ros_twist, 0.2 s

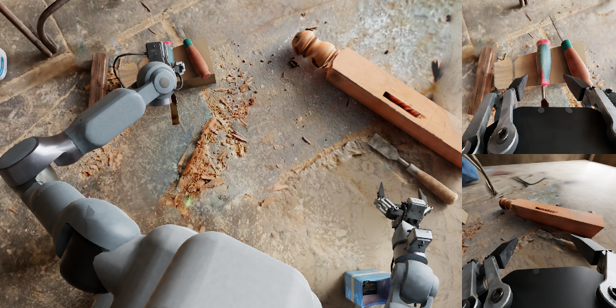R 435 -338 241, 81 20 -55, 26 -97 3, 101. L 490 430 177, 40 26 -88, 54 -84 0, 72. Camera 110 29 1431, 17 8 -98, 42 -91 0

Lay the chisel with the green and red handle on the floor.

right_twist: {linear: {x: 0.000, y: 0.000, z: 0.000}, angular: {x: 0.00, y: 0.00, z: 0.00}}
right_gripper: {position: 0.101}
left_twist: {linear: {x: 0.012, y: -0.016, z: 0.000}, angular: {x: 0.00, y: 0.00, z: 0.00}}
left_gripper: {position: 0.073}
